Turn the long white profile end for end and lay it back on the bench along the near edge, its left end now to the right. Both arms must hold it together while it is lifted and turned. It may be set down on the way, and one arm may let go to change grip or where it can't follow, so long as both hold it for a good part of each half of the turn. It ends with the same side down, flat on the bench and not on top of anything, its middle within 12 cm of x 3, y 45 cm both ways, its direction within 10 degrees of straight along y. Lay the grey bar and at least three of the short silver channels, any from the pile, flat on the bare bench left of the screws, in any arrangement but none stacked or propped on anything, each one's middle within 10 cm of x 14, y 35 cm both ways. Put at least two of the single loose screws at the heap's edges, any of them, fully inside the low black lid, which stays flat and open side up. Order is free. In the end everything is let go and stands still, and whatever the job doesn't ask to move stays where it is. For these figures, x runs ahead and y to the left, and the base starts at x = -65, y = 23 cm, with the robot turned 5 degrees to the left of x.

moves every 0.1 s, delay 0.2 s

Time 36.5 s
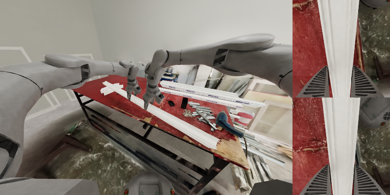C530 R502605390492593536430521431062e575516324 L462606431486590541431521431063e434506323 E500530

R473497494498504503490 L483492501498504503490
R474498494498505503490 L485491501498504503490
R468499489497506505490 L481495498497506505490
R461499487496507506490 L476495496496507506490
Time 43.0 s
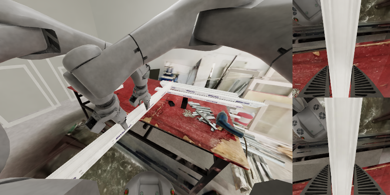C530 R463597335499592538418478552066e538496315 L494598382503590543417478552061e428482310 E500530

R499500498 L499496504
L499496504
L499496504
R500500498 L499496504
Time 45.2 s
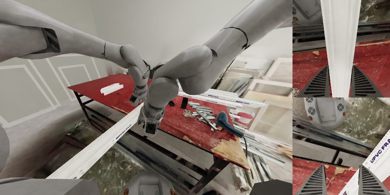C530 R500598336488591541402482511089e585484310 L494598382503590544417478551061e428482310 E500530

R526504512499495500500
R531503515498495501500
R517499510
R515497514499500501500
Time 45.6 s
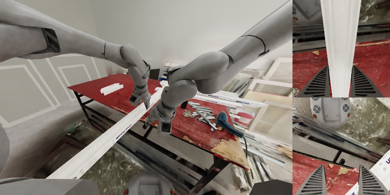C530 R513602339486591538401484503089e600486303 L494598383503590544417478551061e428482310 E500530

R522499520497501501500
R526498524496501502500e527519482
R515497516e518515489
R515497517497504501500
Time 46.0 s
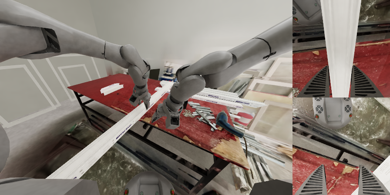C530 R521602346485592535402483503089e610490297 L494598383503590544417478551061e428482310 E500530

R519498522494506501500
R522497528493507502500
R514499516495504501500
R512498517495506501500
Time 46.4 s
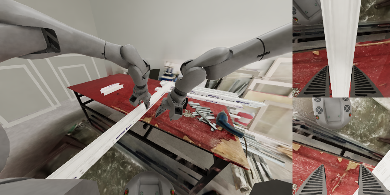C530 R527600354484593532402481508089e615494294 L494598383503590544417478551061e428482310 E500530

R513496523493508501500
R515494532493509501500e493510514
R509498518496505500500e496510510
R506500518496506500500
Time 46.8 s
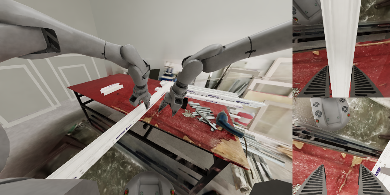C530 R533599363485595526404480519089e614495296 L494598383503590544417478551061e428482310 E500530

R504496525495507500500
R506494533495508500500
R503498519497505500500
R499497519499504500500
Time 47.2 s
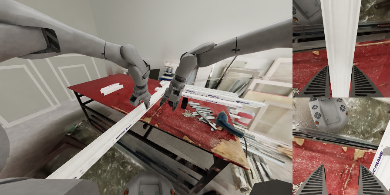C530 R537596376487597522407481531089e610498302 L494598383503590544417478551061e428482310 E500530

R495494526499506500500
R495493533498507500500
R496498519498504500500
R492498518500503499500
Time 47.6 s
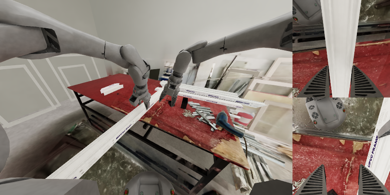C530 R537593387489597521410481539089e604499308 L494598383503590544417478551061e428482310 E500530

R487494524501504499500
R485492531501505500500
R491497518500503500500
R488498516501502500500
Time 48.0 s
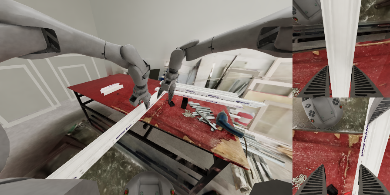C530 R534591397491597523413481545089e596500313 L494598383503590544417478551061e428482310 E500530

R483495522503503499500
R480494526503504499500e470502511
R485497516
R488498514502501500500
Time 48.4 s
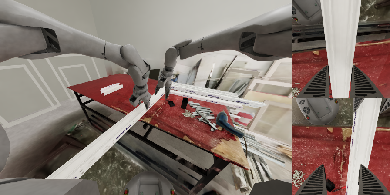C530 R529588407492596526415480549089e588502318 L494598383503590544417478551061e428482310 E500530

R489498512502501500500
R488497512501502500500
R491498510
R491500506501501500500e487500502
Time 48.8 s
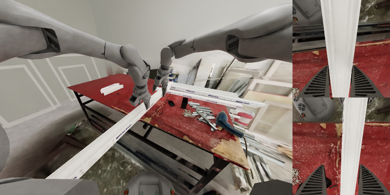C530 R525587414494595530416479551089e580503321 L494598383503590544417478551061e428482310 E500530

R492501504e491497500
R494498504
R494497504
R495500502500500500500
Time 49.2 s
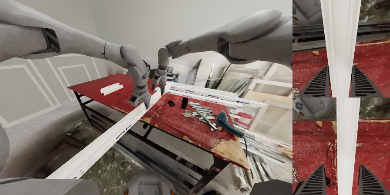C530 R523586418494595531417478552089e575504322 L494598383503590544417478551061e428482310 E500530

R494500501
R494500501500501500500
R495501499e495497499
R497501498
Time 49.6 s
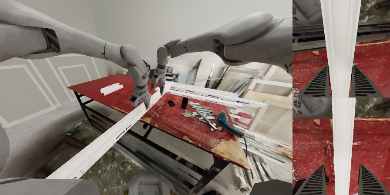C530 R522585420495595532417478552089e573505323 L494598383503590544417478551061e428482310 E500530

R498498499
R497498499
R498500498
R498500497
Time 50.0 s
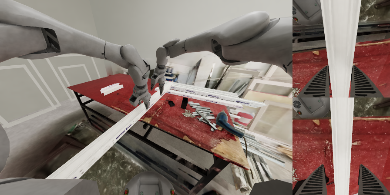C530 R521585420495595532418478553089e572505323 L494598383503590544417478551061e428482310 E500530

R498501497
R499500497
R499500498
R499500498
R499500498
R498501497
R498501497
R498501497
R499511502
R499521506499499501500
R499519504
R498518502
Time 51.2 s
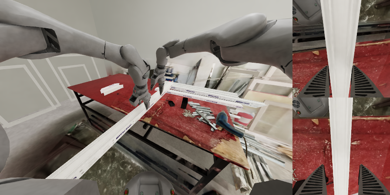C530 R521587422495594532418477553089e571506323 L494598383503590544417477551061e428482310 E500530

R497518502
R497519501
R499516500499499500500
R499513499499499500496
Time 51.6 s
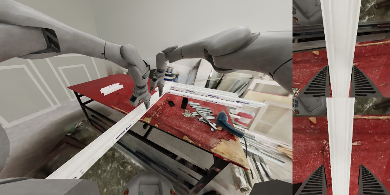C530 R520593424494595532418477552089e569512325 L494598383503590544417477551061e428482310 E500530

R498512499
R498510499
R498509498
R499508498
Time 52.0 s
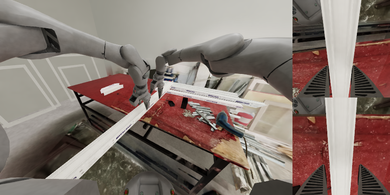C530 R520597424494595531418477552086e567515325 L494598383503590544417477551061e428482310 E500530

R499508498
R499508498499500500489
R499506499499500500489
R499505498499499500474
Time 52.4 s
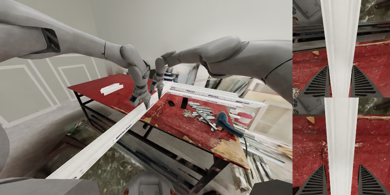C530 R520600424494595531418477552083e567516325 L494598383503590544417477551061e428482310 E500530

R498503497500499500480e500497499
R498502497500499500491e500495499
R498500497499500500492
R497499497499500500492
